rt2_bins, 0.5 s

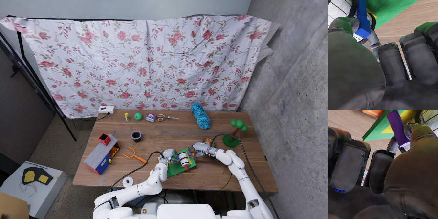R 496 -134 97, -13 43 -89, -96 -29 0, 14, tips -54 -156 227, -52 -177 227, -26 -142 131, -7 -150 124, 12 -154 121. L 467 -40 109, 8 -47 -88, 96 27 -6, 15, tips -51 152 224, -51 176 225, -20 146 129, -1 149 124, 18 153 119. Camera -65 66 1251, 66 -1 -75, 0 -100 0

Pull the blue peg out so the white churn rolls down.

0 128 128 128 128 128 128 255 128 128 128 128 128 128 128 128 128 128 128 128 128 128 128 126 135 149 127 128 128 255 128 128 128 128 128 128 128 128 128 128 128 128 128 128 128
